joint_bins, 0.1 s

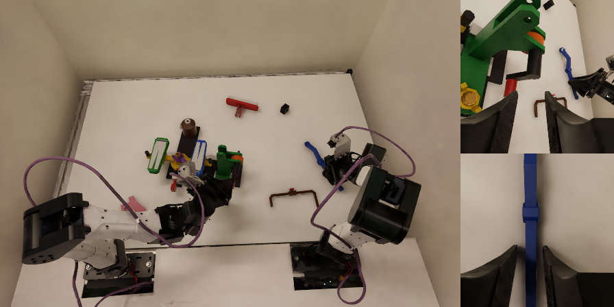R joints -30 85 30 -2 -37 -45, 290 -375 19, 67 32 -67, 44 -90 1, 29. L joints -75 81 30 28 -50 -67, 203 -16 142, 90 -37 -25, -8 -68 73, 32. Camera -169 -24 945, 51 -1 -86, -4 -100 -1

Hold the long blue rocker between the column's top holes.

128 129 129 128 129 127 0 128 128 128 128 128 128 99
